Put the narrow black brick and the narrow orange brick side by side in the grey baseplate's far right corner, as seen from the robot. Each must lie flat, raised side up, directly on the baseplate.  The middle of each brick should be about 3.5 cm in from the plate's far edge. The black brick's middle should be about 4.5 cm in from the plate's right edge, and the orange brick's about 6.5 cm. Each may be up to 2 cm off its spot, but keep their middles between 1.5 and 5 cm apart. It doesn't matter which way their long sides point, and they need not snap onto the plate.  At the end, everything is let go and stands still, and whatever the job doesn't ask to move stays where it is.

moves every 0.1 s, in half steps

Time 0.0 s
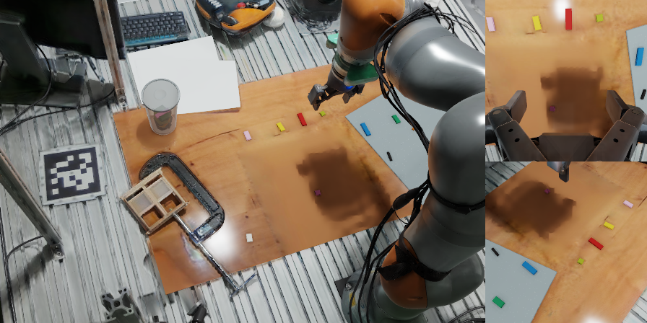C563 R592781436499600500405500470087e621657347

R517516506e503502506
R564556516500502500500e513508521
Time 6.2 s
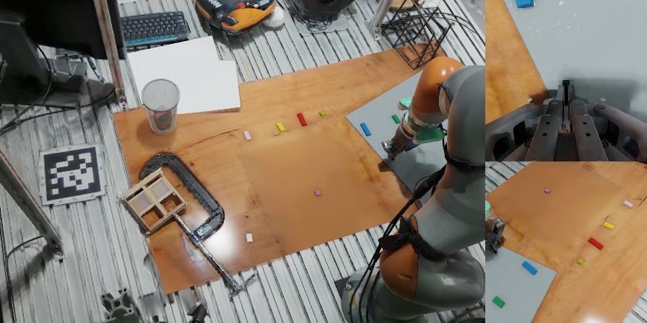C563 R655830426500600499402500478006e640665363

R501464507
R501484510
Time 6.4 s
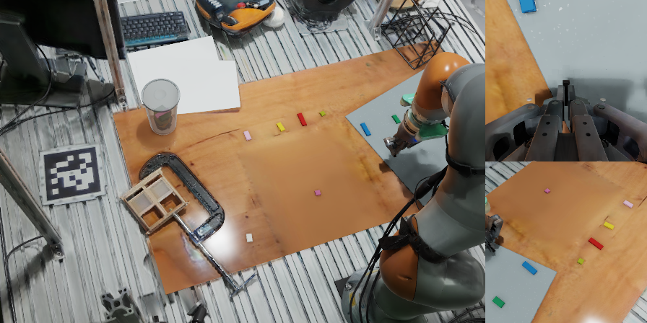C563 R655827427500600500402500478006e640664361

hold
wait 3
R503500509e501502504
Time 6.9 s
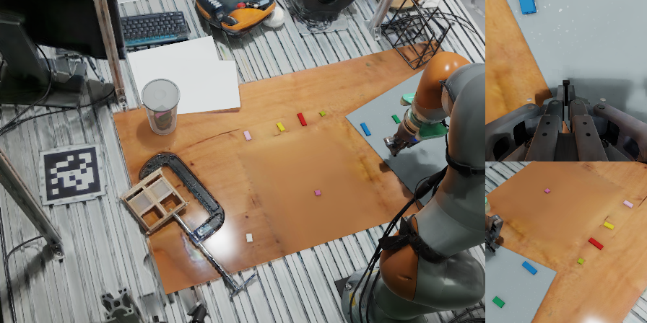C563 R655827428500600500402500478006e640664361

R510500527e506508514
R521500552503502500494e511518528
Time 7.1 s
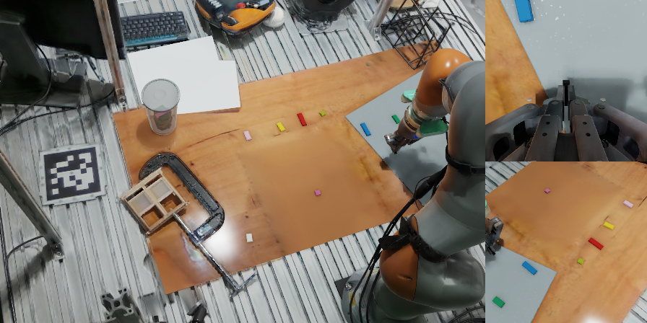C563 R656826431500600501402500478006e641665363

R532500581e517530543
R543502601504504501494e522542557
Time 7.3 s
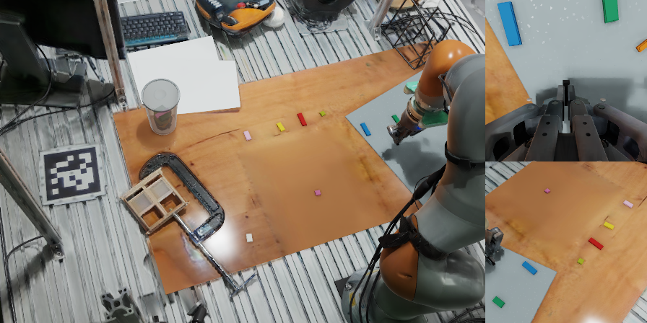C563 R659826440500600502402500479004e642668367

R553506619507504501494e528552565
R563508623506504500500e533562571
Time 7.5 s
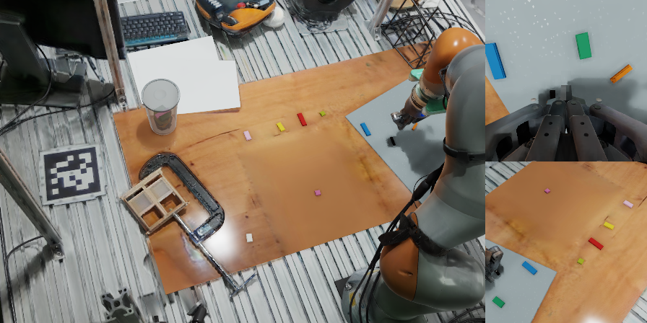C563 R663826449499600504402500479000e644672371

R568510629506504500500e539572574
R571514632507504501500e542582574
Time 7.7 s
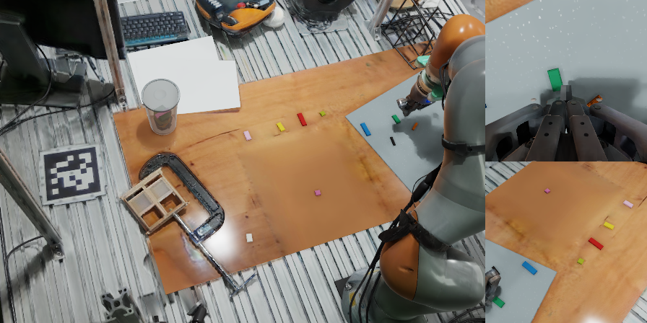C563 R671825466499600507402500481000e648679379

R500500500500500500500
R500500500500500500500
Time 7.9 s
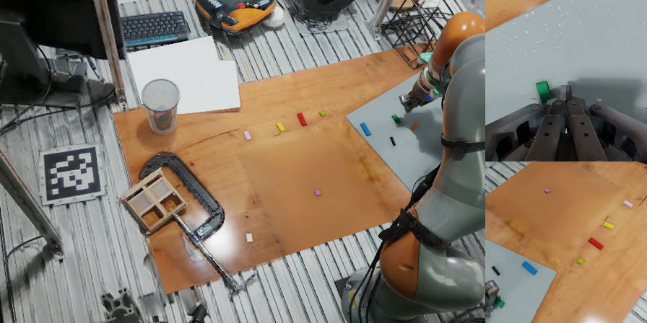C563 R672826466499600507402500481000e649681381

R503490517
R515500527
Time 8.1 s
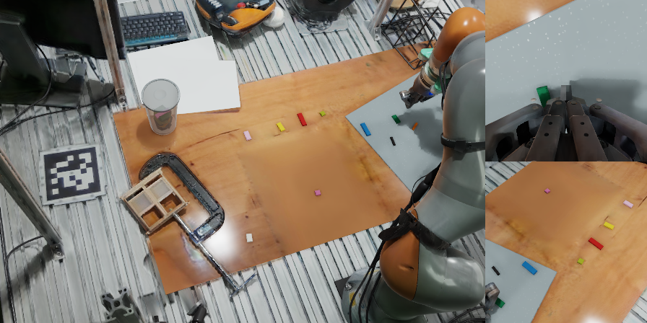C563 R673825469499600508402500481000e649681381

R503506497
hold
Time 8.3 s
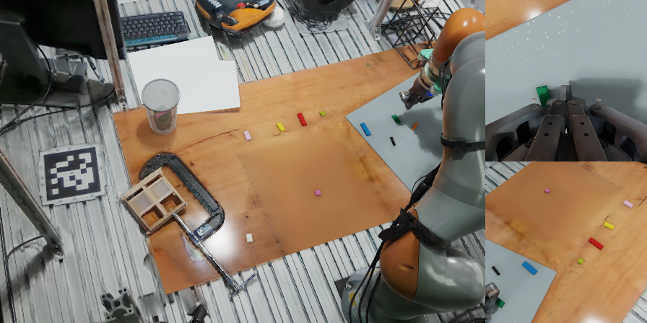C563 R673825469499600508402500481000e650682382

hold
hold
R496504487500500500530
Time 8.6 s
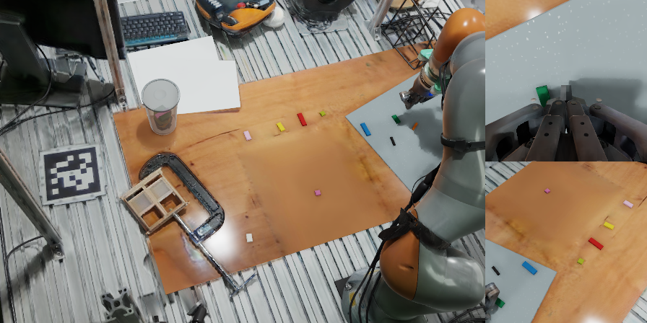C563 R673826469499600508402500481000e650682381

R490504479497500500530
R487504473497500500530
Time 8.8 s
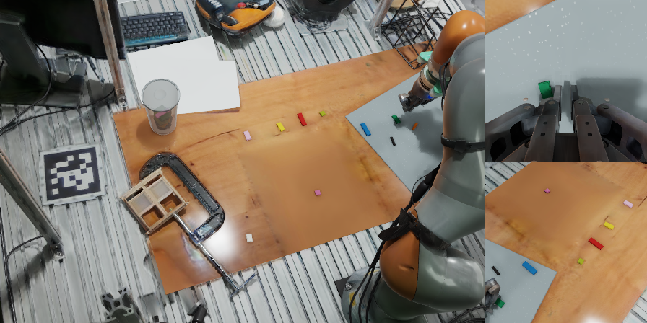C563 R672826467498600507402500481018e649681381

R487502473499498499518
R487502470499498499505
